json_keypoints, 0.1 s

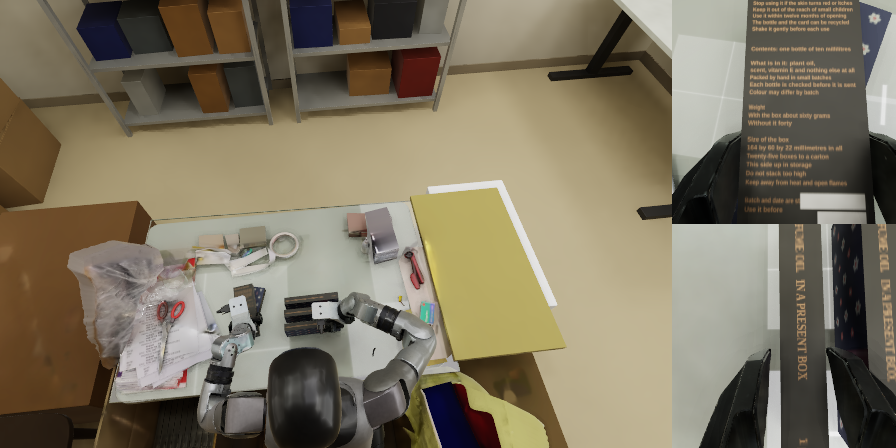R 249 -20 52, -1 57 -82, 100 1 -1, 31. L 295 205 38, 61 8 -78, 14 -99 1, 61. Camera -89 -46 1124, 54 -4 -84, -9 -100 -2
{"right": {"points": [250.5, -88.8, 150.0, 223.5, -20.6, 51.6, 274.9, -20.0, 51.4]}, "left": {"points": [221.0, 194.9, 132.7, 300.5, 165.0, 38.7, 288.9, 245.0, 38.3]}}

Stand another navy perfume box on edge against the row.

{"right": {"points": [250.4, -90.4, 159.4, 223.6, -22.3, 61.0, 274.4, -21.8, 60.6]}, "left": {"points": [220.0, 195.0, 142.6, 298.2, 168.1, 49.4, 291.6, 234.7, 48.6]}}
